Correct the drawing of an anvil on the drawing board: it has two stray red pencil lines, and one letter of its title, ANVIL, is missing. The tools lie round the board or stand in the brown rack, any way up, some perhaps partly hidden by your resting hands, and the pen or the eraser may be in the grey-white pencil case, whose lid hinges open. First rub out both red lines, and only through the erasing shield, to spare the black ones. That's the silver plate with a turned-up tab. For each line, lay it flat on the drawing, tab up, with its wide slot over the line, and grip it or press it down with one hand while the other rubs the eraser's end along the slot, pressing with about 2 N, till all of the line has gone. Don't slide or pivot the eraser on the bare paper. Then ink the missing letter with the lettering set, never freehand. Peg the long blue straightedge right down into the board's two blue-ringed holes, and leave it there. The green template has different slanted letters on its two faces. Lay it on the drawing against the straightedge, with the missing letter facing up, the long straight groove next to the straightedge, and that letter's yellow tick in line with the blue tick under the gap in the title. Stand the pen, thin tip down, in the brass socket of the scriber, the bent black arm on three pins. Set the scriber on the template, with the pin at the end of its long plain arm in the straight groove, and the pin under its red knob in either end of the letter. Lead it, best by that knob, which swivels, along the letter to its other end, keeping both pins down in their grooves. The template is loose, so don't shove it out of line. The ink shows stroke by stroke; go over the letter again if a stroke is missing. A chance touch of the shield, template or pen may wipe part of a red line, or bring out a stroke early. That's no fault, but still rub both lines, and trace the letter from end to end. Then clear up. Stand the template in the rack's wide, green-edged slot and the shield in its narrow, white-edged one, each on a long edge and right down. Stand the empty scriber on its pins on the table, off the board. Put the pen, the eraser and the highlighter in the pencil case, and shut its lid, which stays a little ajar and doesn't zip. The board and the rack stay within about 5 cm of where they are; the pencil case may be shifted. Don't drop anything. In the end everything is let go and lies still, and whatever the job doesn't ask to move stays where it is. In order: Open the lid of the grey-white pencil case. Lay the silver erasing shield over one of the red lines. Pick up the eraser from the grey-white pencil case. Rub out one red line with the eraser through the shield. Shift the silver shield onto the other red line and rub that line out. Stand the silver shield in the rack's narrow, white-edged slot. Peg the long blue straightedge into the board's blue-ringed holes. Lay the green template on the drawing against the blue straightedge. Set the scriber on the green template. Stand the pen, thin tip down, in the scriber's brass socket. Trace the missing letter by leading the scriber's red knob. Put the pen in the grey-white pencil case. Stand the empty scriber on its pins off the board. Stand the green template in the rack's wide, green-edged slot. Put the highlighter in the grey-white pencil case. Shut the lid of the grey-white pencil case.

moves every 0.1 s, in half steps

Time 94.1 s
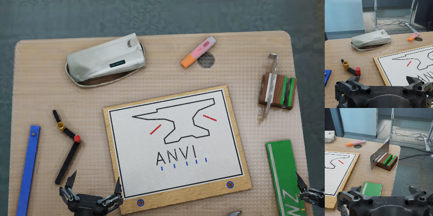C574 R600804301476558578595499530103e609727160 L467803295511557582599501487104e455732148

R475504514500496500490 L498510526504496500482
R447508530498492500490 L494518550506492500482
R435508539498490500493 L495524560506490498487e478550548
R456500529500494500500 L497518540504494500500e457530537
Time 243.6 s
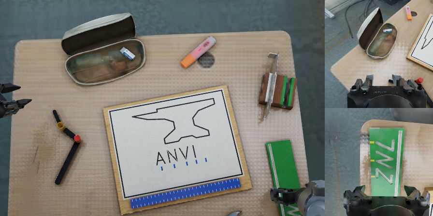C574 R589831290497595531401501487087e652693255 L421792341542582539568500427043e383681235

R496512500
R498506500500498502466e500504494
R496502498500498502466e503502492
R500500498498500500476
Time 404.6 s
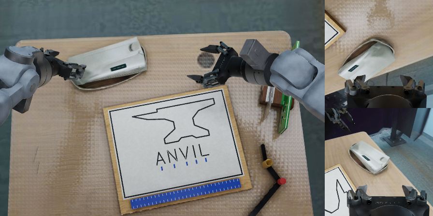C574 R526802366433567533544500590079e629710280 L447802368523585548410499544080e396687265

done
